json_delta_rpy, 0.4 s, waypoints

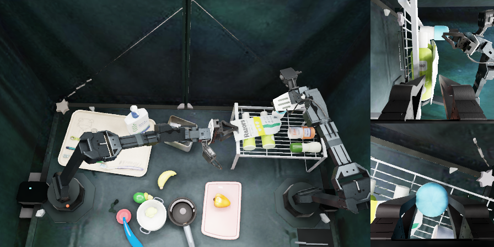R 316 -370 231, 36 12 -93, 32 -95 0, 37. L 218 -186 200, 11 -99 -4, 0 -4 100, 24. Camera -297 3 1304, 44 0 -90, 3 -100 1

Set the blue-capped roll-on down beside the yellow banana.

{"right": {"position": {"x": 0.0, "y": -0.1, "z": 0.3}, "grip": 0.51}, "left": {"position": {"x": 0.0, "y": 0.0, "z": -0.1}, "rotation": {"roll": -0.2, "pitch": -0.1, "yaw": -0.3}, "grip": 0.14}}
